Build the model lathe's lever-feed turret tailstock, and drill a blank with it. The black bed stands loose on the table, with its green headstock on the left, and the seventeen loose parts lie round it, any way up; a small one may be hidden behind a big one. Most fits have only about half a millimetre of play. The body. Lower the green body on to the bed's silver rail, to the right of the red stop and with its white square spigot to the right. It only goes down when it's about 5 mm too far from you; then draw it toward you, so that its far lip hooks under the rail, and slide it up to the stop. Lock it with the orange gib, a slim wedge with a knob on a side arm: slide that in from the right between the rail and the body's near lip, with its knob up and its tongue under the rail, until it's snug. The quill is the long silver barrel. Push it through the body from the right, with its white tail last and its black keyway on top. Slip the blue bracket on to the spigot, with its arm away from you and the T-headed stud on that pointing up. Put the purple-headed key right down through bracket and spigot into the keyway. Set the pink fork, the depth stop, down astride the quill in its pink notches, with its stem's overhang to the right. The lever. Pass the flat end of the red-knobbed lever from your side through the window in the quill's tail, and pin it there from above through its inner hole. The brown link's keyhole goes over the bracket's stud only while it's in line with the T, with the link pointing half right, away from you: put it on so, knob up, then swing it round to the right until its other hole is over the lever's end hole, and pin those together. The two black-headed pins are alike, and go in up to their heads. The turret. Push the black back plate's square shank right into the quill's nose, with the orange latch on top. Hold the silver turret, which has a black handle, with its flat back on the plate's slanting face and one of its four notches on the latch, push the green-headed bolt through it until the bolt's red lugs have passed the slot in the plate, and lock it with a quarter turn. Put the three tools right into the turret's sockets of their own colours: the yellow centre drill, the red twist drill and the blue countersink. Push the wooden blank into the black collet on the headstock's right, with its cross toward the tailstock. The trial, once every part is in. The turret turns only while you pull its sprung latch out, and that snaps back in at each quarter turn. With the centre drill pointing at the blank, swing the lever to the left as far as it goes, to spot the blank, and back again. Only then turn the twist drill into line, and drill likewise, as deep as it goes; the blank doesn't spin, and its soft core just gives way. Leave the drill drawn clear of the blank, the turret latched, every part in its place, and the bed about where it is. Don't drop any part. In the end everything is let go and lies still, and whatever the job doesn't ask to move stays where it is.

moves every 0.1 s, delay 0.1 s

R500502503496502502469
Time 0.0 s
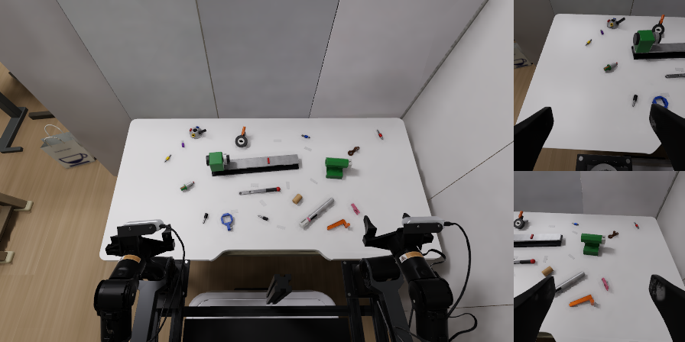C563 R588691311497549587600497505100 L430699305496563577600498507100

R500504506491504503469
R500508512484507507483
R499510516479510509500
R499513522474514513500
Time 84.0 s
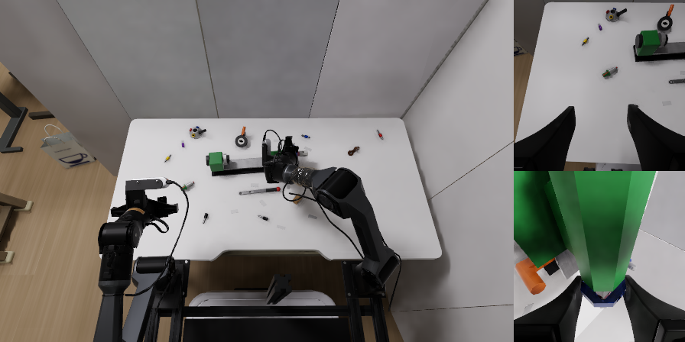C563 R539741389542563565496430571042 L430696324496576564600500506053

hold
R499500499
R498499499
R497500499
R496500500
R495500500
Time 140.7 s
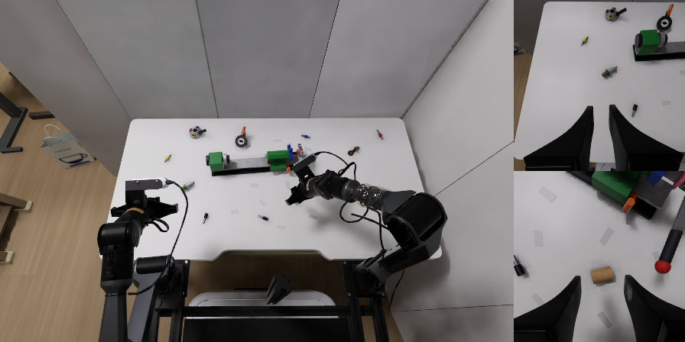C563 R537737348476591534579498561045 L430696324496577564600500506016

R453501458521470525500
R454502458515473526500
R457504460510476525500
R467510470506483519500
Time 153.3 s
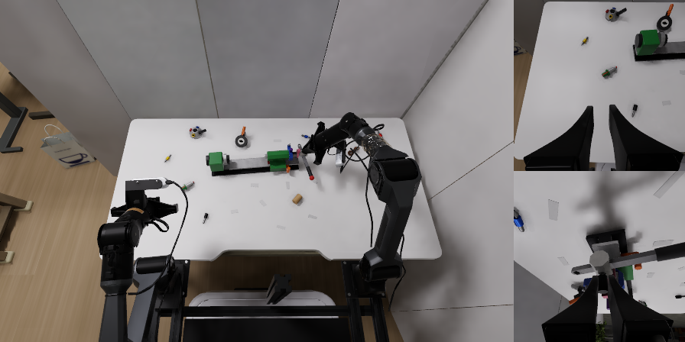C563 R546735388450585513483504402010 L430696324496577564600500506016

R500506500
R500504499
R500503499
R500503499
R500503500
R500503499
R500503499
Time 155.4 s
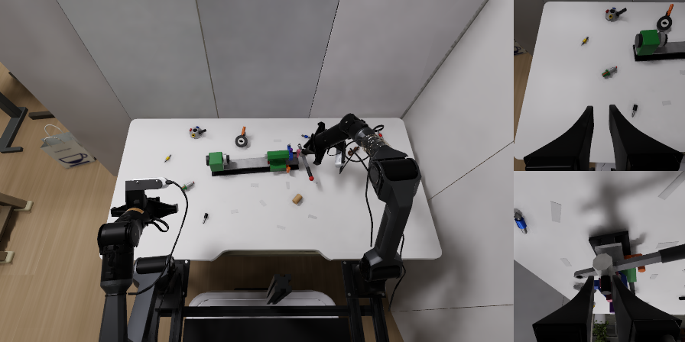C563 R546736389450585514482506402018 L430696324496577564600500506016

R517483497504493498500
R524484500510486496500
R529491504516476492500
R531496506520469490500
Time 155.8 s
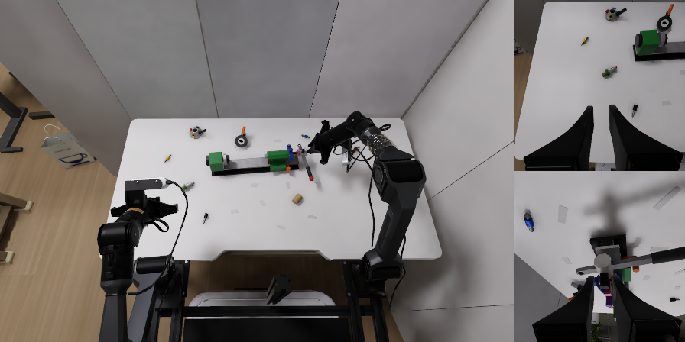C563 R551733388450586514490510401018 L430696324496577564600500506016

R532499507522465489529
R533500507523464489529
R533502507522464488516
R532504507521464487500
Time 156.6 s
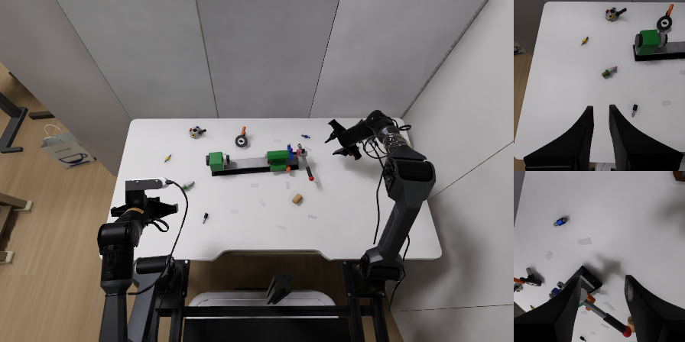C563 R572735392458589518565544438046 L430696324496577564600500506016

R532504508519463486500
R532504509519462486500
R532504508518462486500
R533505508518462486500
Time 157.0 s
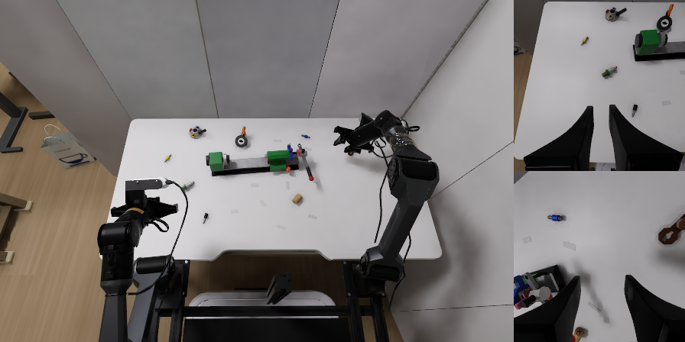C563 R581737395462590520588542479046 L430696324496577564600500506016

R532505508517462485500
R532505508517462485500
R532504508516462485500
R532504508516462485500
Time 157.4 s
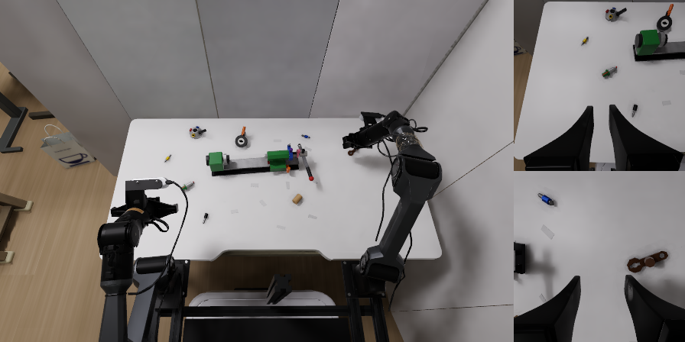C563 R590740396465591521593531520046 L430696324496577564600500506016

R530503508514466486500
R526503507512469487500
R521502506510476489500
R517501505508480491500
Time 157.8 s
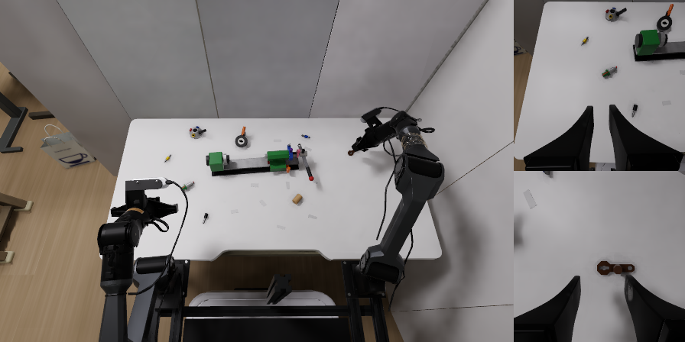C563 R600742399470593523579511561046 L430696324496577564600500506016

R513499504506486494500
R511498504504490496500
R508498503503494497500
R505498502502497498500
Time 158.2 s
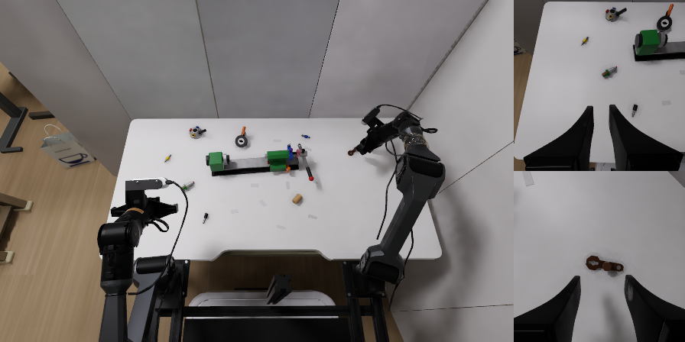C563 R603743400472593523569503573046 L430696324496577564600500506016

R504498502
R503498501
R503498501
R503498501
R503498501
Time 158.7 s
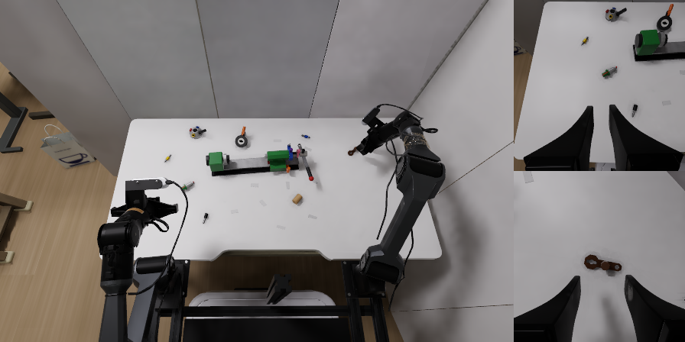C563 R603743400472593523567502574046 L430696324496577564600500506016

R502498501
R501498501
hold
hold
R499502501500504500481
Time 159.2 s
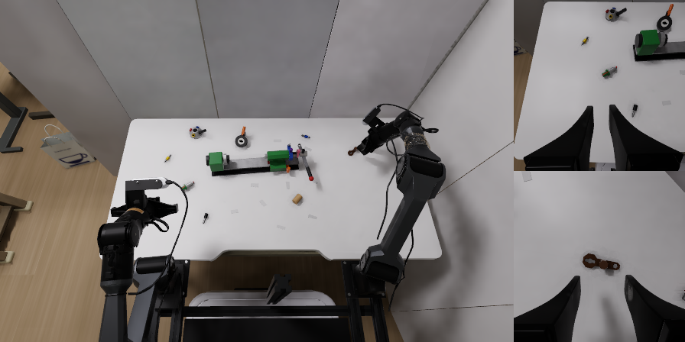C563 R604743400472593524567501574046 L430696324496577564600500506016

R499506502500508499481
R496512503499515499491
R494517504498521498500
R491520505499516499500
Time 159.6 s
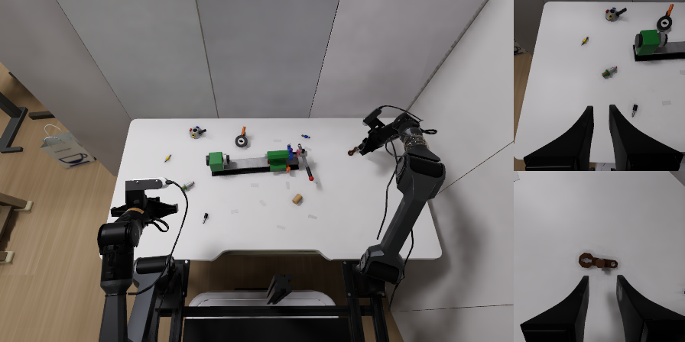C563 R605745400476594526574501567028 L430696324496577564600500506016

R491521507500510499500
R492520506500504500500
R493520504
R493516502
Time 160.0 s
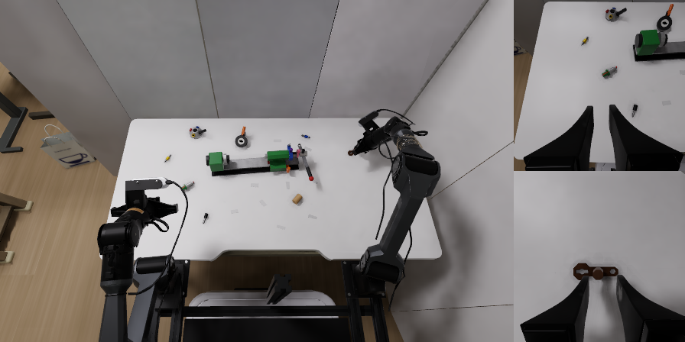C563 R603751402480594528581499559028 L430696324496577564600500506016

R494511502
R494506502
R494504502
R494503502
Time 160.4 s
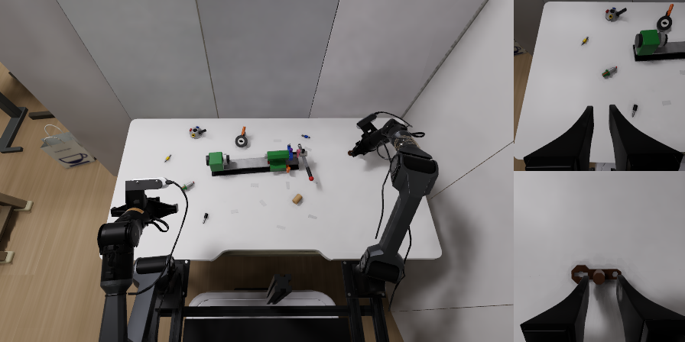C563 R603754402481594527581500559028 L430696324496577564600500506016

R494502501
R494502501
R494502501
R495502501
R497502500
R498502499
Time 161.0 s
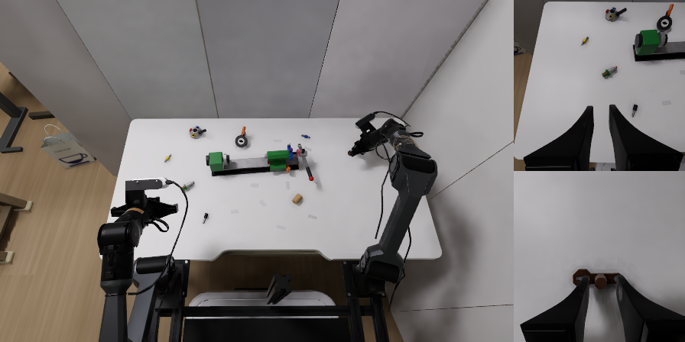C563 R602754403480594528581500559028 L430696324496577564600500506016

hold
hold
hold
R500500500500500500471
R500500500500500500471
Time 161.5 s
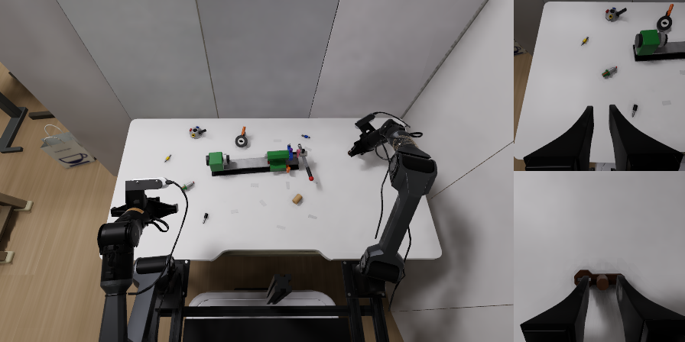C563 R602755403480594527581500558021 L430696324496577564600500506016

R500500500500500500487
R500500500500500500489
R500500500500500500489
R500500500500500500489
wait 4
R500491500
R499482500
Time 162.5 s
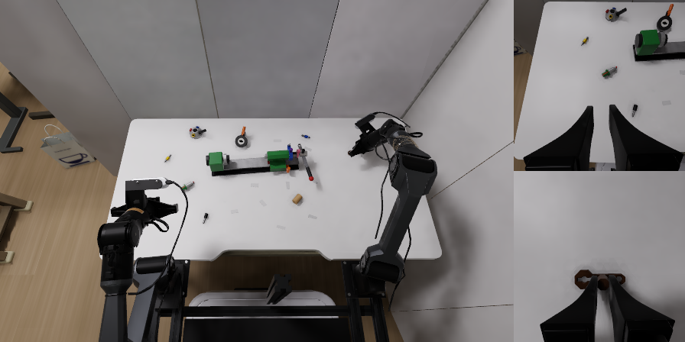C563 R602755403480594527581500558011 L430696324496577564600500506016

R484473499499498500490
R470465500499495500490
R450461500498492500490
R439460499498491500490
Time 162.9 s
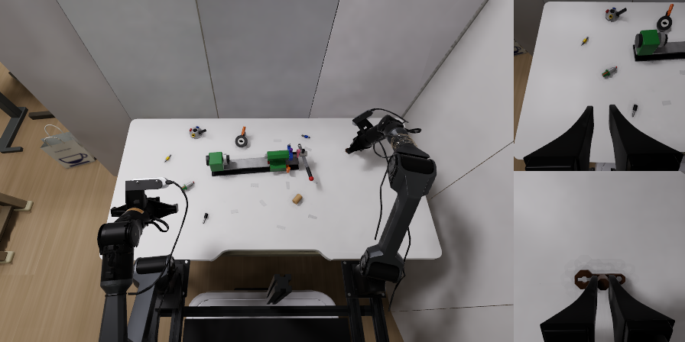C563 R596748403479594526581502559011 L430696324496577564600500506016

R432460498499491500490
R431462498499491499490
R432463498500492499490
R432464498501492499490
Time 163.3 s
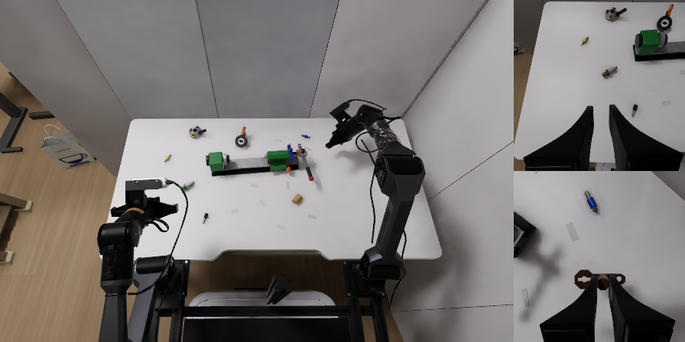C563 R572737402476595521574504567012 L430696324496577564600500506016

R432465498502493499490
R432466498503493499490
R439473499503494499490
R446481499503495499490
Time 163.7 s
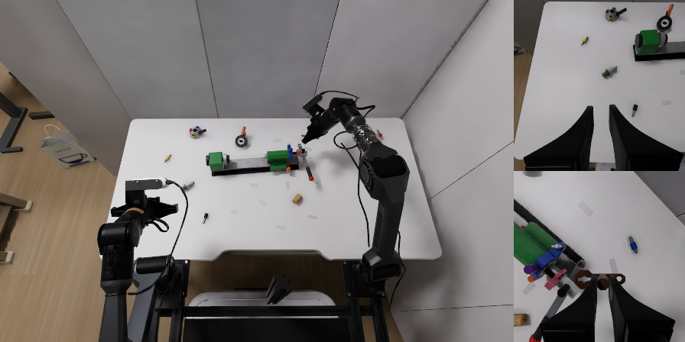C563 R548727401474594521568503573011 L430696324496577564600500506016

R468502499502497499490
R486517500
R498520502
R504517503
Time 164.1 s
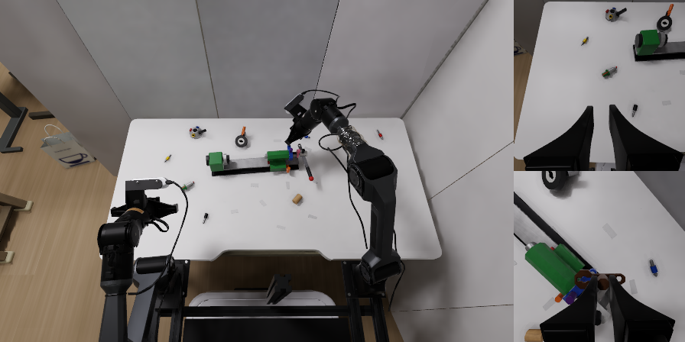C563 R535727400473594521565502576011 L430696324496577564600500506016

R504509503
R505502504
R505499504
R505499503
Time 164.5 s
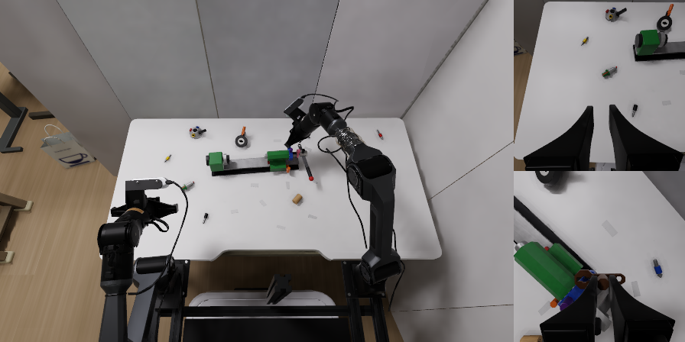C563 R535731400473594521566502575012 L430696324496577564600500506016

R504499503
R504499503
R503499502
R503499502
R503499502
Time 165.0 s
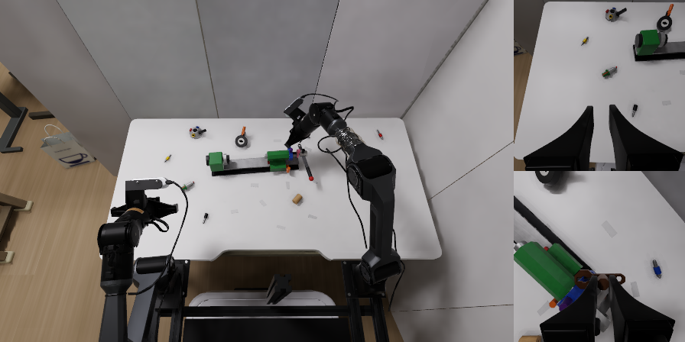C563 R535731400473594521565501576011 L430696324496577564600500506016

R502499501
R501499501
hold
hold
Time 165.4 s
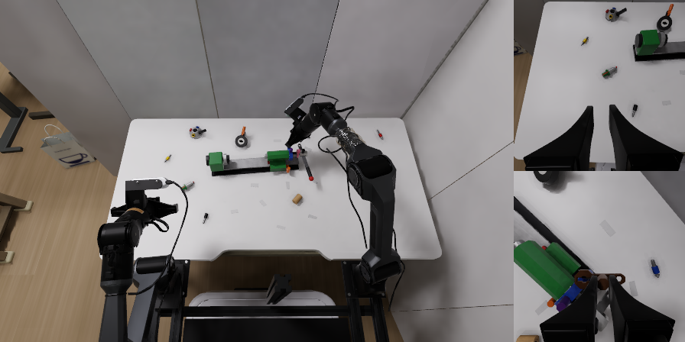C563 R536731400474594522565501576011 L430696324496577564600500506016

R501499501
R501500502
R501502502
R500504501
R500504501
R499504500
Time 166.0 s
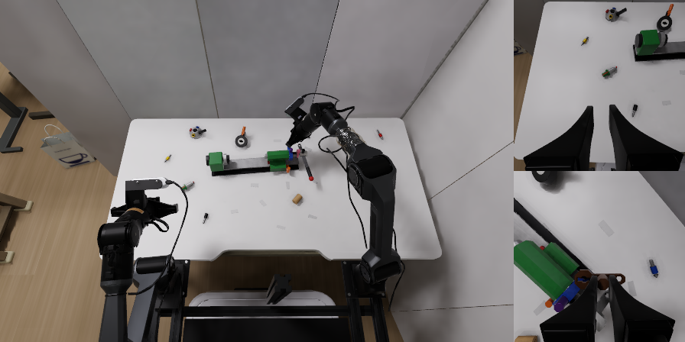C563 R536732401474594522565500576011 L430696324496577564600500506016

R500504499
R500504499
R500504499
R500504498
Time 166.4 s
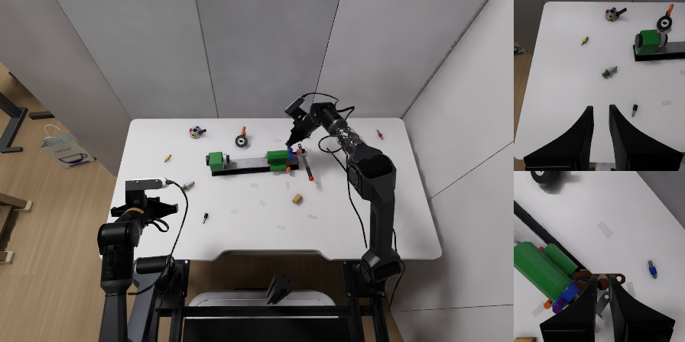C563 R536732401474594523565500576012 L430696324496577564600500506016

R500503499
hold
hold
hold
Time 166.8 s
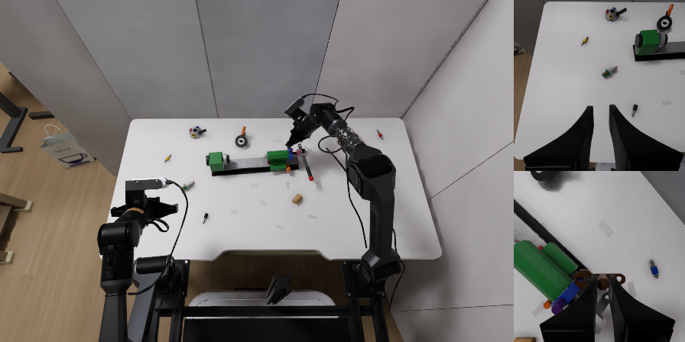C563 R536733401474594522565500576011 L430696324496577564600500506016

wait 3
R500501499
R500502499
R500502499
R499502500
hold
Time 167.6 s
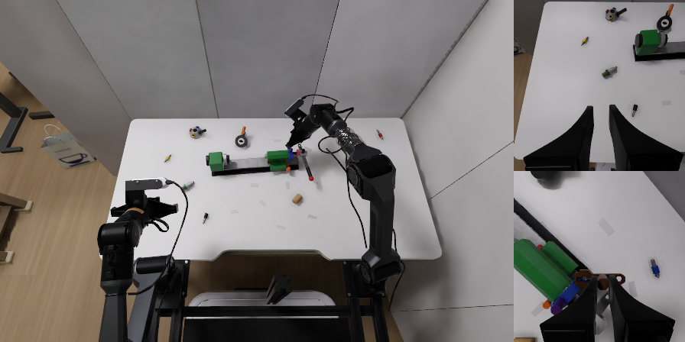C563 R537733400474594522565500576011 L430696324496577564600500506016

R500503500
R499505500
R499506500
R499507499
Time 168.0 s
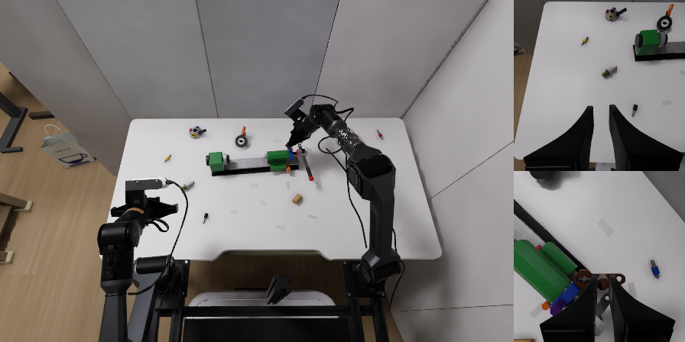C563 R536734401474594522565500576012 L430696324496577564600500506016

R500507499
R499505500
R499502500
hold
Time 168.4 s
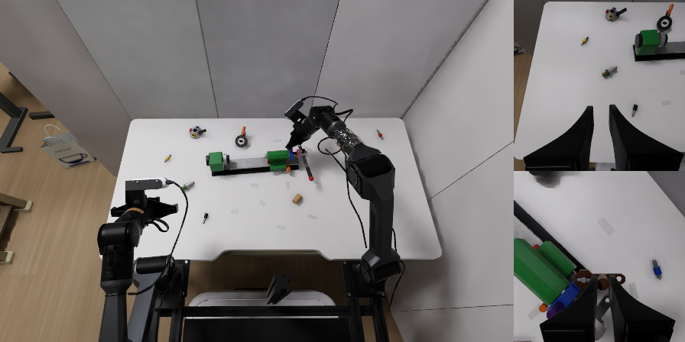C563 R537736401474594522565500576012 L430696324496577564600500506016

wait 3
R500501499501504499490
R500500498502508498490
R501500497501515499490
R502500497501519499490
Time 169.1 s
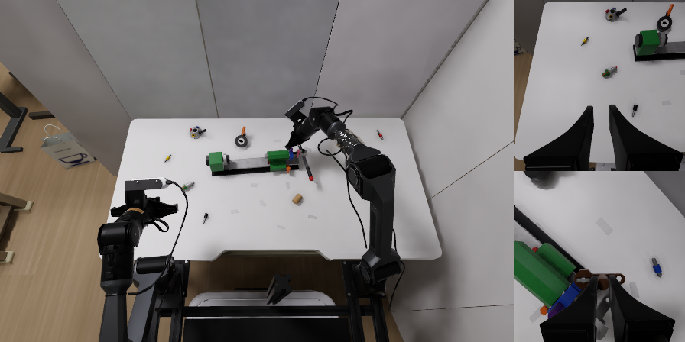C563 R537736400476594524569499572012 L430696324496577564600500506016

R503500497500522499490
R503500496500522500490
R502500496500522500490
R502500496500522500490
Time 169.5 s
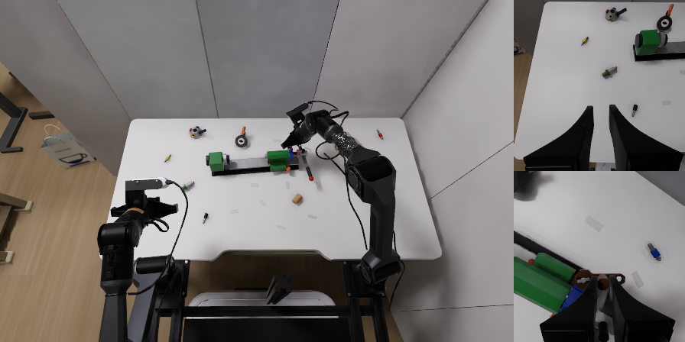C563 R538736399482594529584499554012 L430696324496577564600500506016

R502500496500522500490
R502500496500523499490
R501500495500523499490
R501500495500523500490
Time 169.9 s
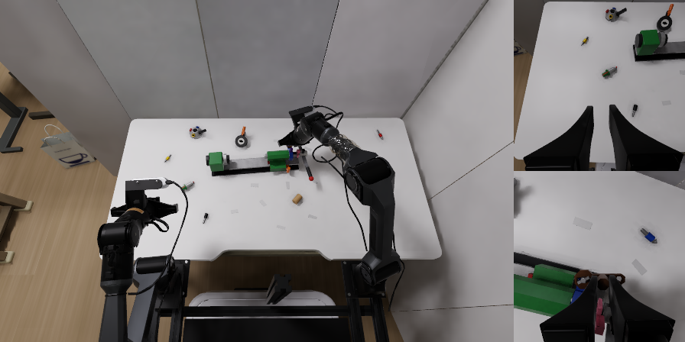C563 R538736398491594532595499531012 L430696324496577564600500506016

R501500496501519500490
R501500496500515500490
R501500498500509499490
R500500498500504499490
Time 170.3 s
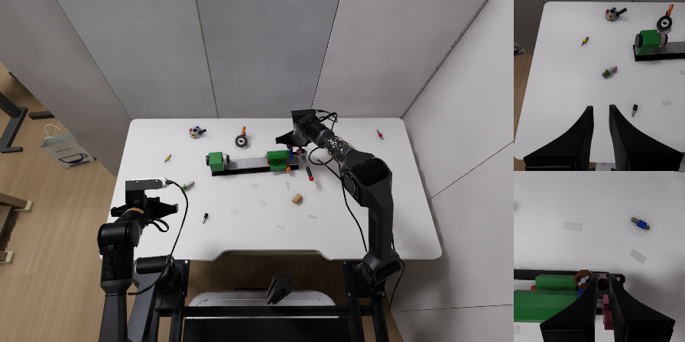C563 R538736397497594534599499511012 L430696324496577564600500506016

hold
hold
hold
R500500499500501498514
